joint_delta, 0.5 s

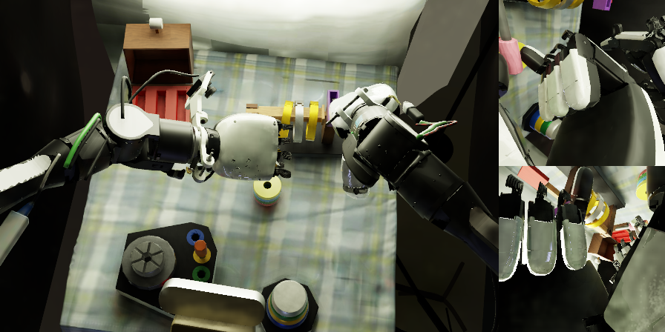R joints 4 -62 57 -36 -57 -28, 439 -174 133, -25 32 -92, -96 2 27, 52, tips 41 111 69, 45 35 75, 27 75 4, 41 71 -10, 53 70 -27. L joints 19 -75 76 98 -34 12, 470 -10 83, 19 -8 -98, 4 -100 9, 14, tips 20 -91 80, 20 -50 80, 19 -74 17, 37 -73 8, 51 -74 -6. Camera 11 -50 1016, 43 4 -90, 8 -100 0

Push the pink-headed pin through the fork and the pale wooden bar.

R500500500500500500506t500500500i500501500 L494497510479493517486r500500500
